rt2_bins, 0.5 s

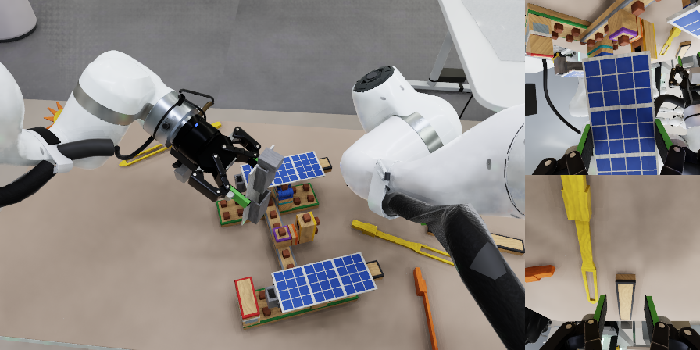R 495 -327 63, -10 -49 -87, 98 -19 0, 50. L 424 15 193, -42 -82 -38, 89 -46 0, 72. Camera 7 -29 738, 63 5 -77, 8 -100 0

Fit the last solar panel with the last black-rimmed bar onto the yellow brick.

0 125 113 100 128 128 128 111 128 128 128 128 128 128 161
